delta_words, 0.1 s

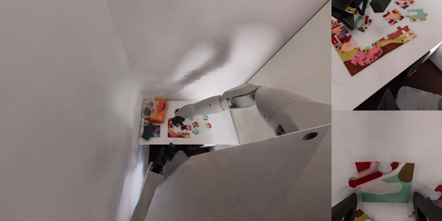R 110 970 343, 1 100 0, -89 1 -46, 60. L 44 847 104, 47 63 62, 79 1 -61, 0. Base. Head -38 65. Camera 983, 0 90 44, 100 0 0

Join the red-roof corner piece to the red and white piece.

R right 1 tipaway 0 close 8 L right 0 tipaway 0 B500500500
